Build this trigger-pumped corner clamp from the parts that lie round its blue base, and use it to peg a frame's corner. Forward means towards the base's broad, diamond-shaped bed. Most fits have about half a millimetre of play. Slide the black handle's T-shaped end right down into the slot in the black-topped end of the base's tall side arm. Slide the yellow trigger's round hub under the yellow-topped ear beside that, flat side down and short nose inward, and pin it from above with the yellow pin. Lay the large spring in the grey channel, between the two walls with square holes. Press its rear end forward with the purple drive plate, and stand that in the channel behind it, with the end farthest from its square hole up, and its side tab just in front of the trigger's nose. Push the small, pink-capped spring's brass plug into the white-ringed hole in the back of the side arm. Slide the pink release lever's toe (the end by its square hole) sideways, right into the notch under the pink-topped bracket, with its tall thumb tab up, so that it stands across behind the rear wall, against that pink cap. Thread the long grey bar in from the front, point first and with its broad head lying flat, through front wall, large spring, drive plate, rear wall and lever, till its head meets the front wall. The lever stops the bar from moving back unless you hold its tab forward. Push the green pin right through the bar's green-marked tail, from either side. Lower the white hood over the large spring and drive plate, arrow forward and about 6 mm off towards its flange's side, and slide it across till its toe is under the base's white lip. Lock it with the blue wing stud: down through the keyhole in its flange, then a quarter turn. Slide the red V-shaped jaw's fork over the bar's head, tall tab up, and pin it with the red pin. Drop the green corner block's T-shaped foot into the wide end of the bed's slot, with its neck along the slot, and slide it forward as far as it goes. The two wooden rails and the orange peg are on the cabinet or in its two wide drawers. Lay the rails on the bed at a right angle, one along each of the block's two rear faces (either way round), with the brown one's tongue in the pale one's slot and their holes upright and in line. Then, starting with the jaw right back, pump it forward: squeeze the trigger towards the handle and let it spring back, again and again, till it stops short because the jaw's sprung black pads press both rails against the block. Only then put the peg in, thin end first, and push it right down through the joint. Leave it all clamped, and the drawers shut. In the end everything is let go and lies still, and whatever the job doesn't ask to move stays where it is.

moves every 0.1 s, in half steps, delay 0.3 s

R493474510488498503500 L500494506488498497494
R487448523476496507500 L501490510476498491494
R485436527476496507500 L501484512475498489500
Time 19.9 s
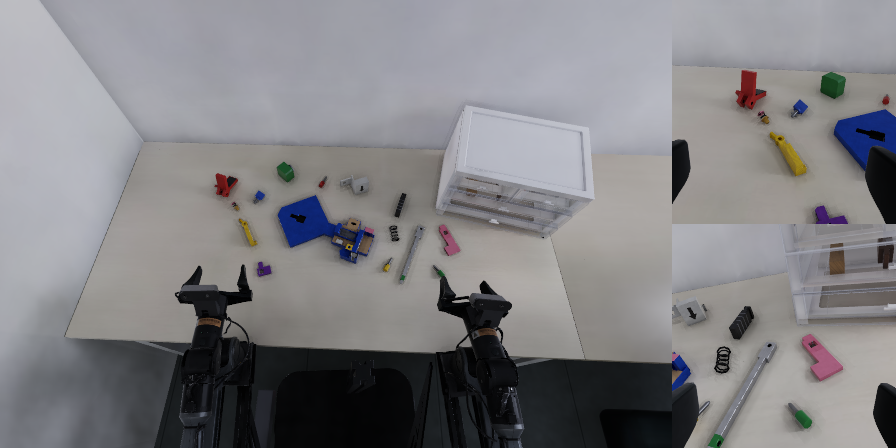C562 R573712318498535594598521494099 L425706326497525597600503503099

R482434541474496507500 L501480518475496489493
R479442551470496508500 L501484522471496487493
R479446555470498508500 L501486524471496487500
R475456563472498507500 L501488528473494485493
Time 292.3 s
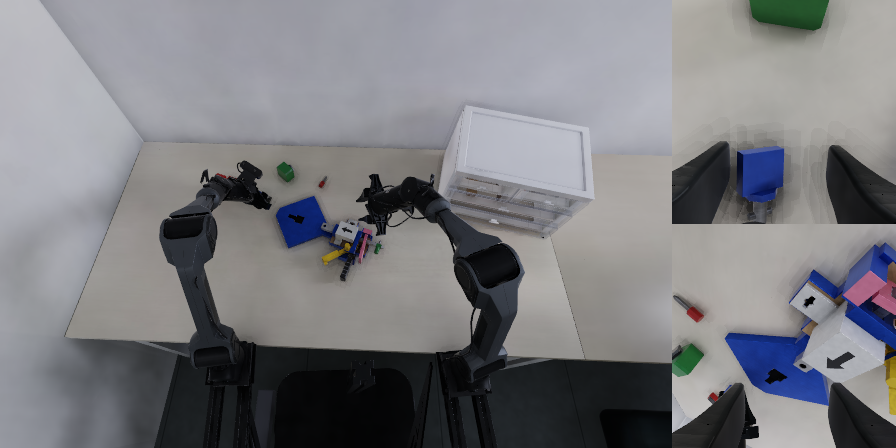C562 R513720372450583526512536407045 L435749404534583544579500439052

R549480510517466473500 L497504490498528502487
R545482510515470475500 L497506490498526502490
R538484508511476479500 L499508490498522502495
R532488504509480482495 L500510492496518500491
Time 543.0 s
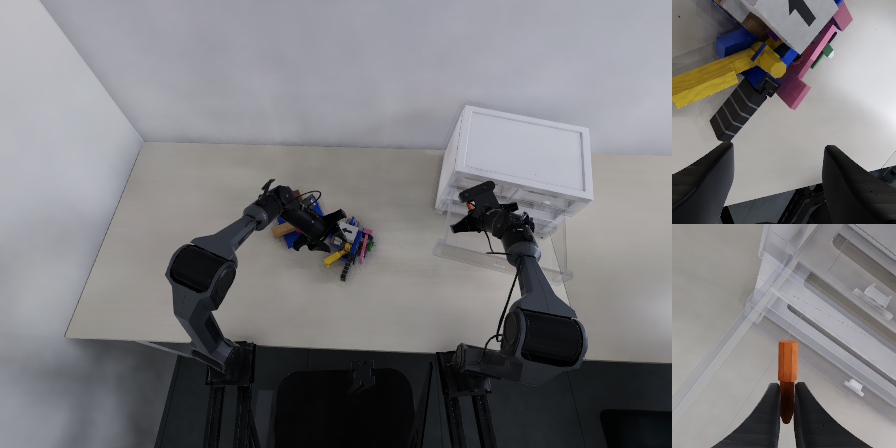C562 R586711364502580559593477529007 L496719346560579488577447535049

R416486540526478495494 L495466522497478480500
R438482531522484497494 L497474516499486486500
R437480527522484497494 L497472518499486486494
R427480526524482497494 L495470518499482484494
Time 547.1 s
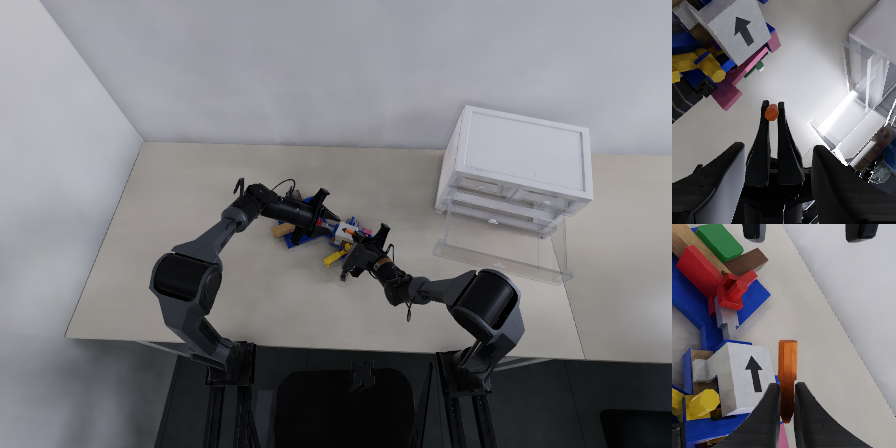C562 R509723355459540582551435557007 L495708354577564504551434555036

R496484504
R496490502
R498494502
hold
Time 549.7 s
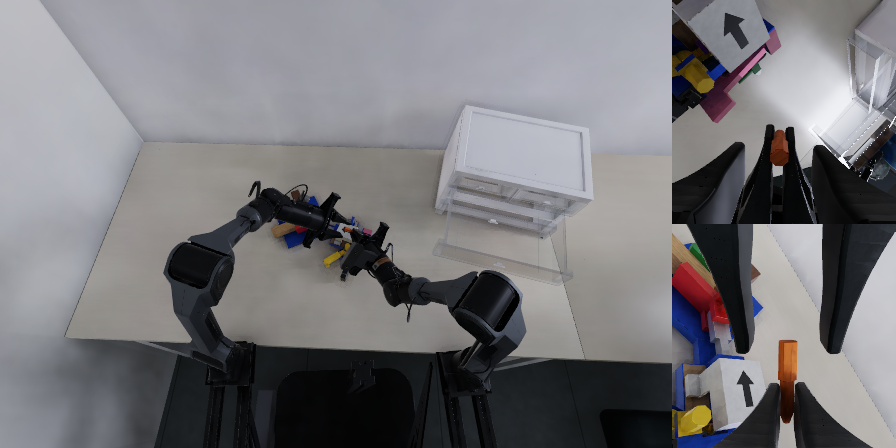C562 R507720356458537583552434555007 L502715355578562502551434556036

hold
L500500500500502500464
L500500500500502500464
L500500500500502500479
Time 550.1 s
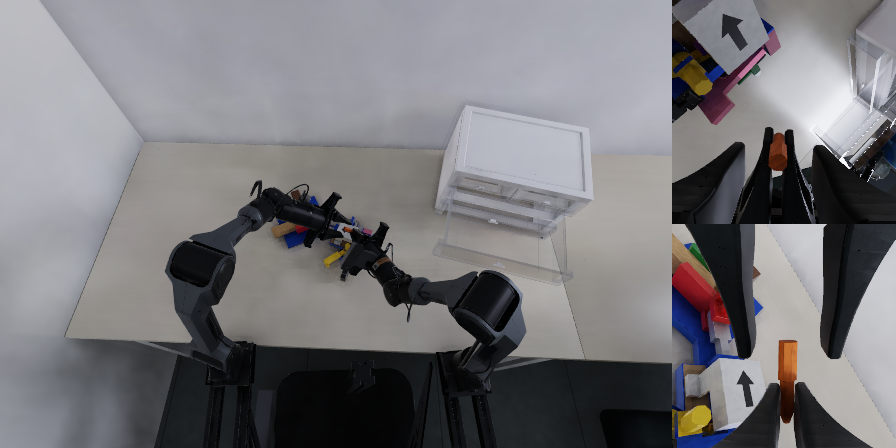C562 R507720356458537583552434555007 L503715355578562502551434555036

L500500498500502500492
L500500498500500500492
L500500500500500500492
hold
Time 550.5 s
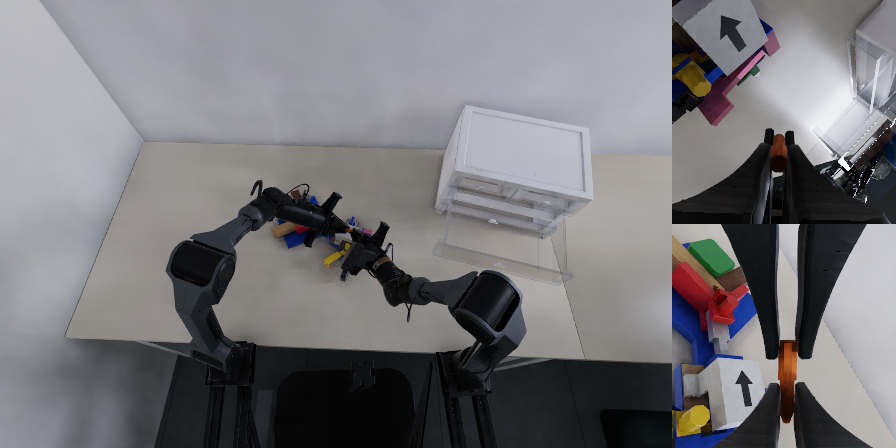C562 R508719356459537583552434555007 L503715355578562502551434555009

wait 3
R498502500498500500514
R498502500498500500511
R498502500500500500507
R502504498
R502502500
hold
R509498488
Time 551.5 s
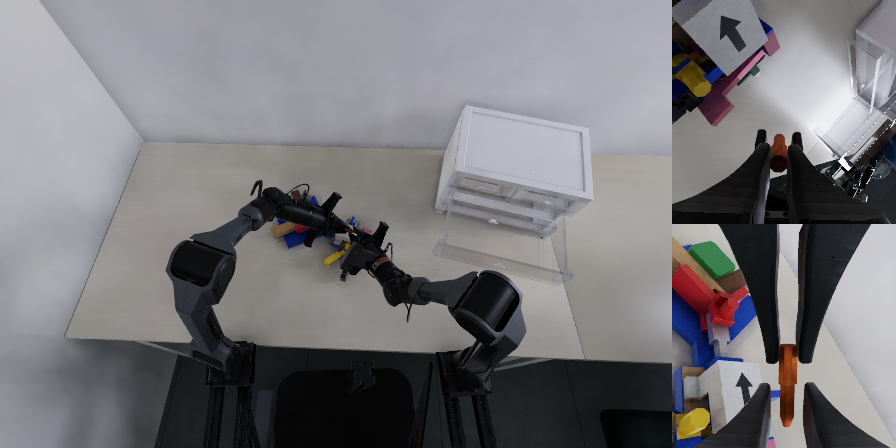C562 R507719356458536583552434555017 L503715355578562502551434555009

R515492477
R519492471
R517494477
R515496481
R515496481
R515496481
R515498481
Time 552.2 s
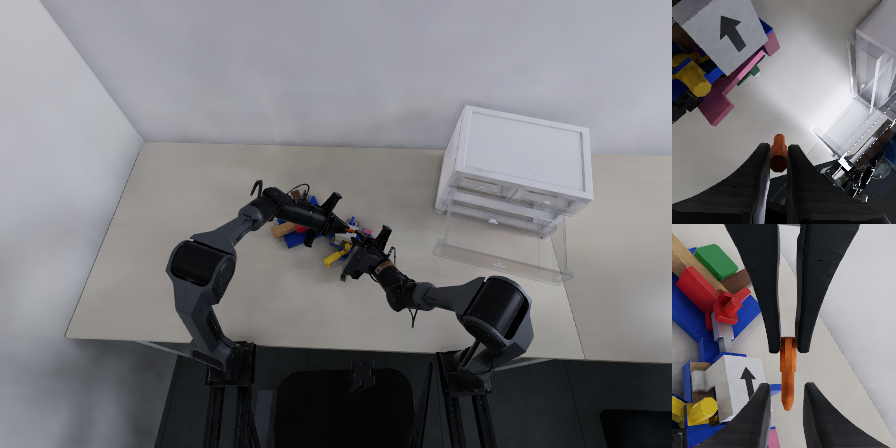C562 R508717352458536583552435555017 L503715355578562502551434555009

R513496481
R513496483
R511498487
R510502492
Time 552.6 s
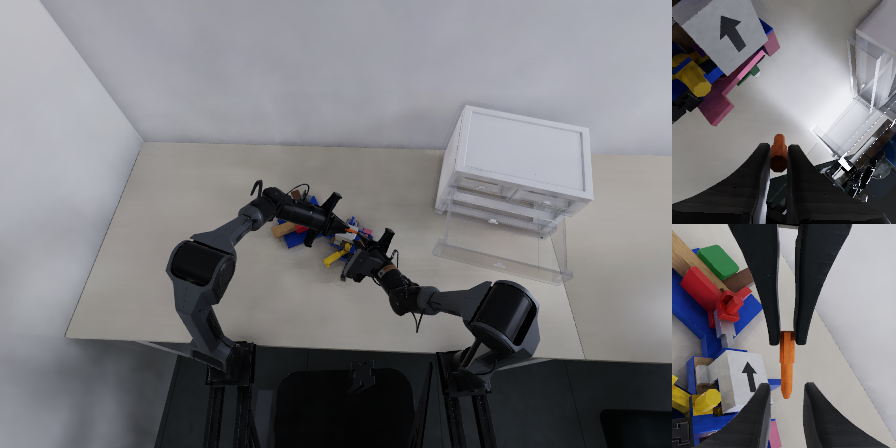C562 R510716350458536583552434555017 L503715355578562502551434555009

R508504494
R508504496
R508502496
R508502498
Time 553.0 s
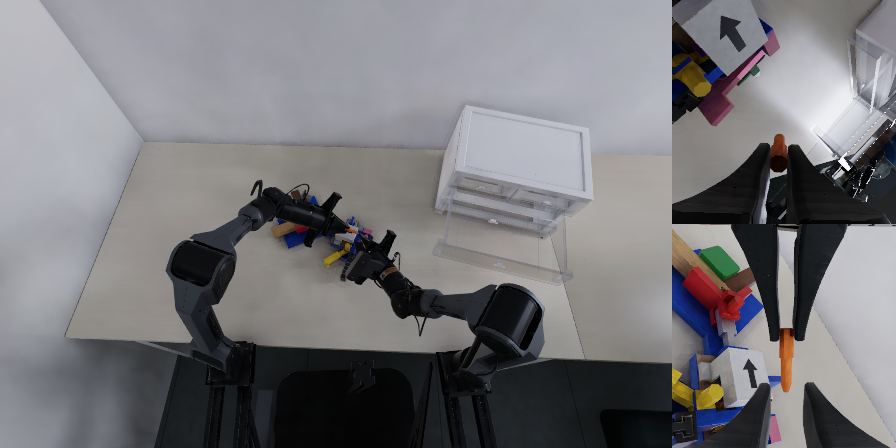C562 R510716348458536583552434555017 L503715355578562502551434555009

R506500498
hold
hold
hold
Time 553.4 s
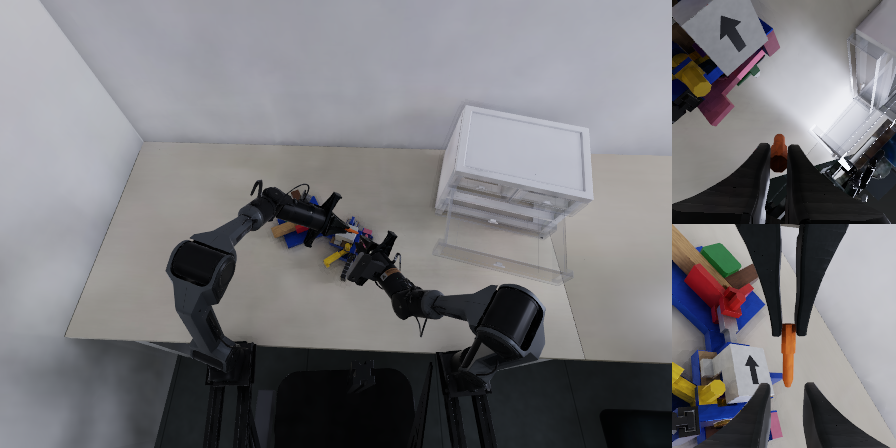C562 R511716348458536583552434555017 L503715355578562502551434555009

hold
R522478501502504504500 L496504498506508506492
R544458502505508510500 L490510497511514511492
R560446501505512512500 L486514495515520515492
R544466502502508508500 L490512495511518513492
R546470496500508508500 L488514497511518513492
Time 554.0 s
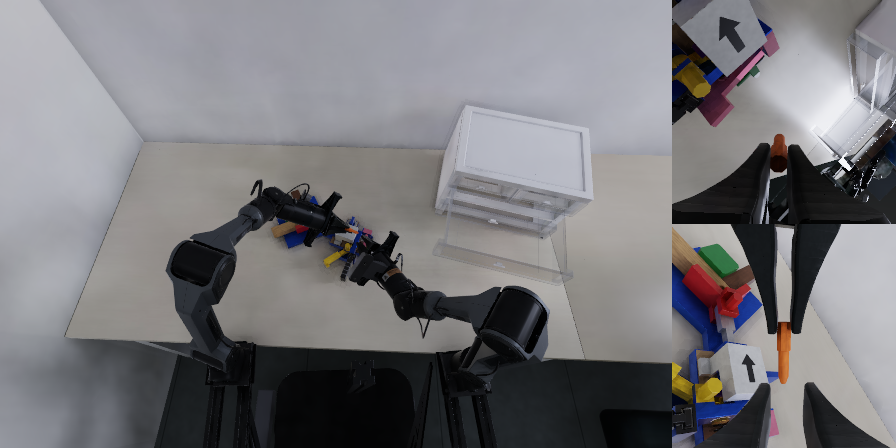C562 R512715347458536583552434554017 L503715356578562502552434555009

R554468491501510510500 L486516497513520515492
R564458489503510512500 L482518497515522517492
R546474494500508508500 L486514497513518513492
R548478490502508508500 L484514499513518513492
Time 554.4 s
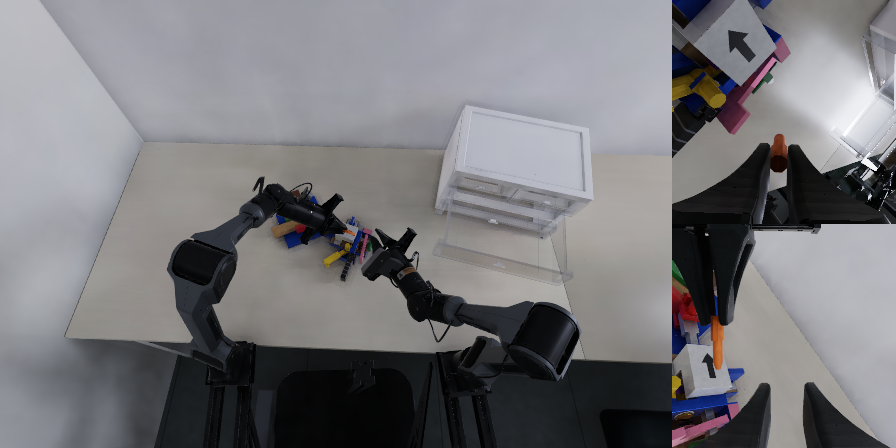C562 R521705347461528588561436547017 L501717355573568499561435545009

R557476483503510510500 L482514501513520515492
R569470478505512512500 L480516501515524519492
R575476478503514512500 L476518503517526521492
R579482478503516510500 L472518505519526523492
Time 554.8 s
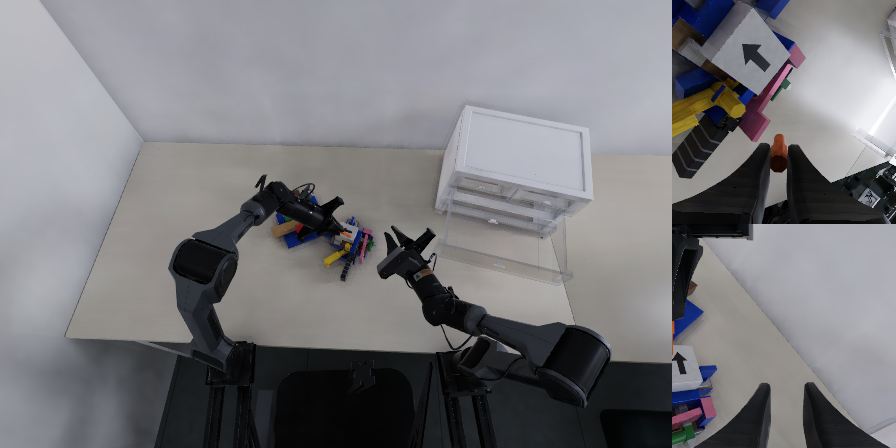C562 R529699346464523590567439542017 L499718355568573497569437536009

R571490478500516508500 L472516505517524521492
R573498482496518508500 L470516510517524521492
R577506488494520506500 L467516512517526523492
R568510491492518504500 L471514512515522521492
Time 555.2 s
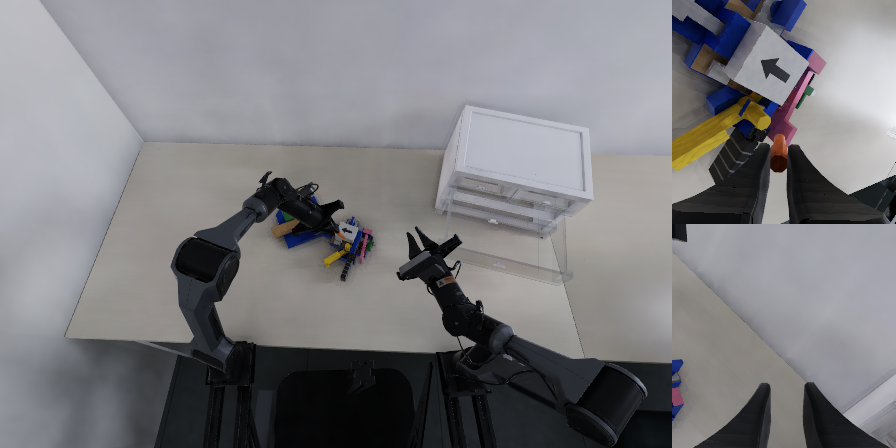C562 R543692342472516595575443532017 L495721356559581496579443520009

R568520495488520505500 L469512514517524521492
R570526496484524503500 L467512516517524523492
R564528499484522503500 L469510516515522521492
R566532493484522501500 L465510520515522523492
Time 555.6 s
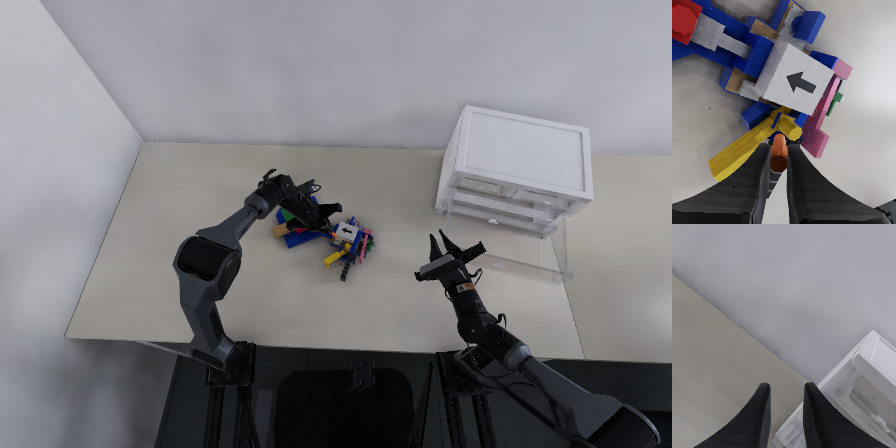C562 R555691340482515597581446523017 L491723358550586496586450508009

R570536488482526505500 L463508522517524525492
R559532487482522505500 L465506520517522523492
R559532483482522507500 L463504524517522523492
R565536477482526509500 L459502528517522525492
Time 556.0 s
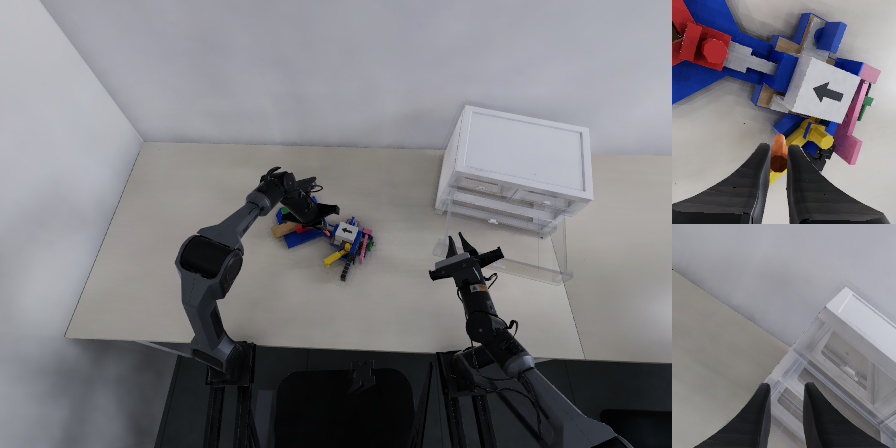C562 R569695340498522598585449513017 L486724361539592498592461492009

R553532479484522509500 L465502526515520523492
R555532473485524511500 L461500530515520525492
R558534467485528513500 L458498532517522529492
R545530470487522511500 L463496528515518523492
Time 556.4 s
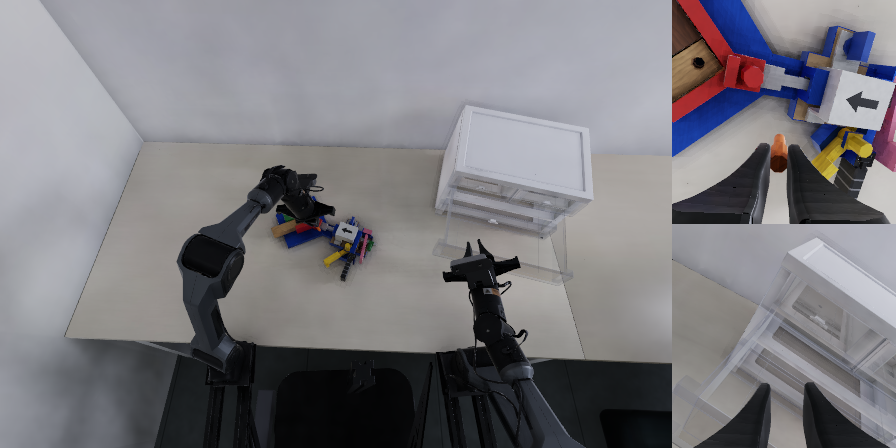C562 R579698337511528595588453504017 L481725364529596502594472481009

R542530464487524515500 L466498536515518525492
R546532458487528519500 L464502544515520527492
R532526468491520514500 L474502535511516521492
R525526473491518516500 L488528533507510514492
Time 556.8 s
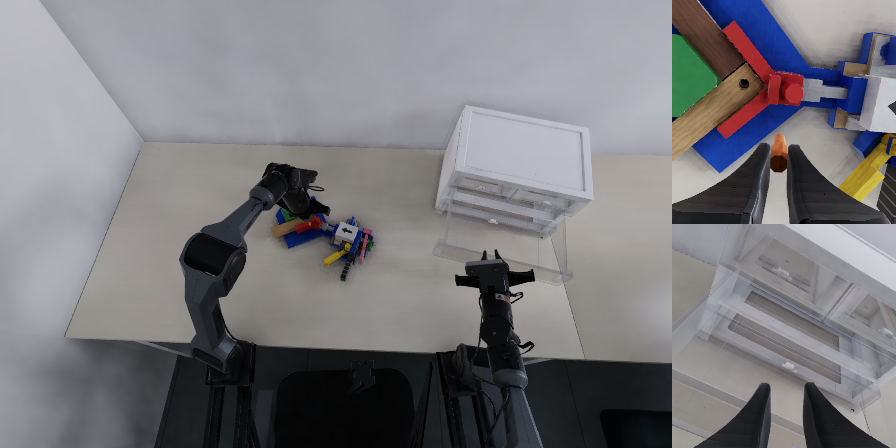C562 R591703331526535590590458490017 L474724369515599508594488468009

R527526471491520518500 L502554534500506508492
R525524475491518518500 L508554532
R529526479487518523500 L505534524
R535528482485520527500 L503510516506502502492
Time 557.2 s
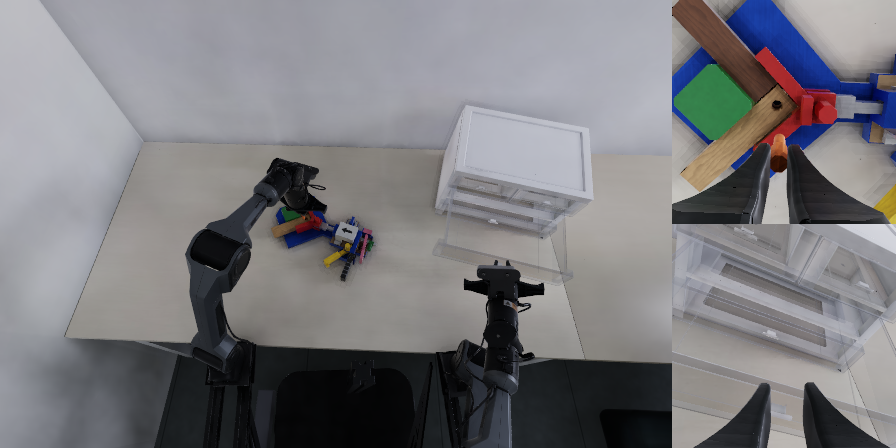C562 R598706326536541584591464479017 L471727375506599511592498462009

R542530492482518531500 L501496512506502500492
R542530502480516535500 L501494510506502500492
R542532508480512535500 L499496510506502500492
R538532508484510535500 L499496510506502500492
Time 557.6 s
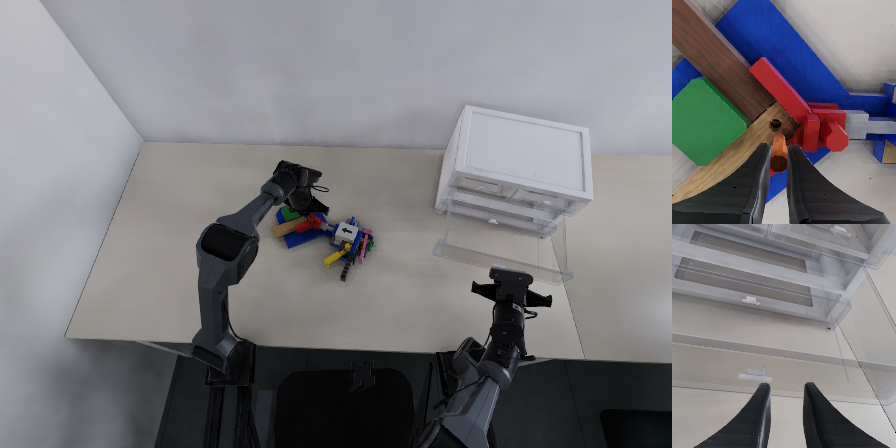C562 R603710321542549576591471469017 L472733376505599509592499462009

R532530506486508531500 L498496508
R524524507491506526505 L496498504
R518520505493504522505
R514518505495502518500
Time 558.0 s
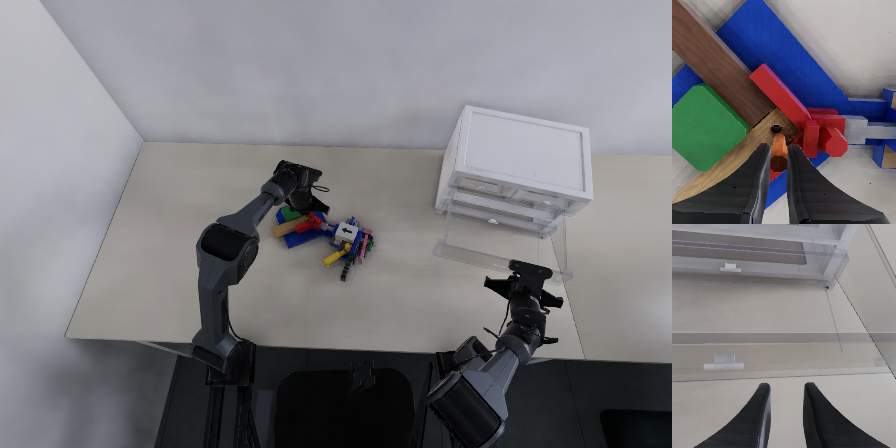C562 R612716321538566565591485462017 L472733377506599511592499461009

R512514505497502516500
R510512505497502514500
R510510505499502514500
R510510505499502514500
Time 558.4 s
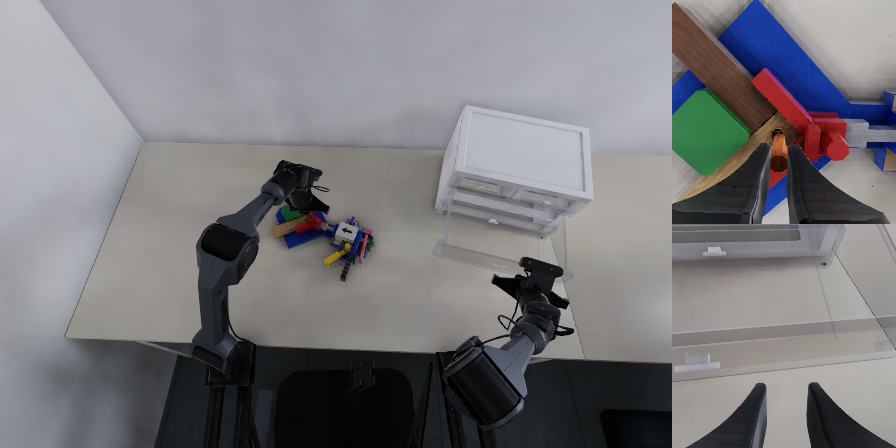C562 R616720320535572560591491458021 L472733378506599512592499461009

R508510506499500512500
R504504508499498510500
R500502508500498508500
R498500506500498506500
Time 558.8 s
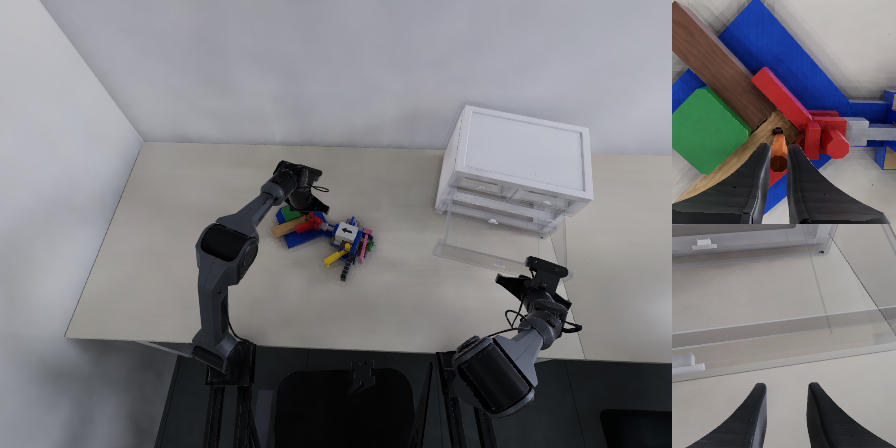C562 R618722320532575558590496456021 L472733378506599511592499460009

R496500506
R496500506
R496500506
R498500504
